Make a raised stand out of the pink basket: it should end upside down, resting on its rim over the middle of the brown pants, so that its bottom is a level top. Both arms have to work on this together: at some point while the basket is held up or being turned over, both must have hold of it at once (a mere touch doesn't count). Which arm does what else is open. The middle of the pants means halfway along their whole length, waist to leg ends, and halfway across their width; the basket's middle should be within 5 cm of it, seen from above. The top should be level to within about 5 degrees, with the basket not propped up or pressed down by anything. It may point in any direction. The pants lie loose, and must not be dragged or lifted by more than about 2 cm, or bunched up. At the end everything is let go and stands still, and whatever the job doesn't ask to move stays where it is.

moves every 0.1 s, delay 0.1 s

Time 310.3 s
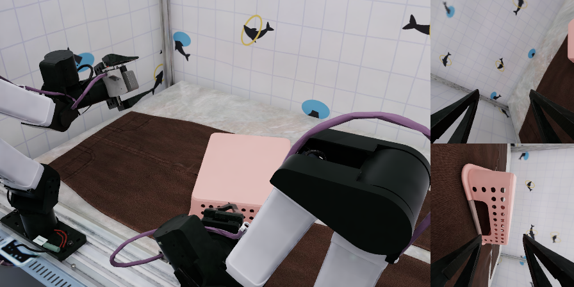C532 R506632396526521594503402521066 L457595480581494558532588464078

done
